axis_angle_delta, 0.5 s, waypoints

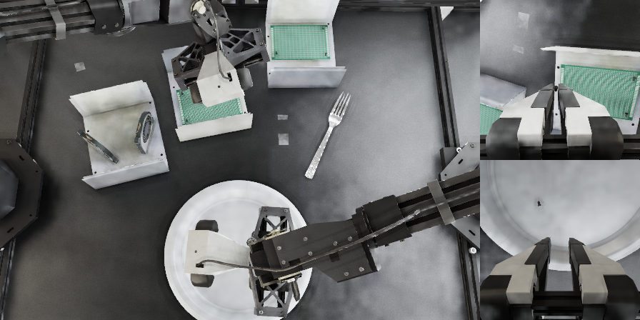R -120 -40 67, 2 1 -100, 100 -6 2, 19. L 173 14 94, -17 -28 -95, -25 94 -23, 3. Camera -161 11 788, 29 -1 -96, 0 -100 1

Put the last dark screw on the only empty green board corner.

right position: -2.0 2.2 -2.3; rotation: -0.48 0.12 0.87 1.2; gripper: 1.9
left position: 0.2 0.0 -4.8; rotation: 0.22 0.86 0.45 1.1; gripper: 0.0
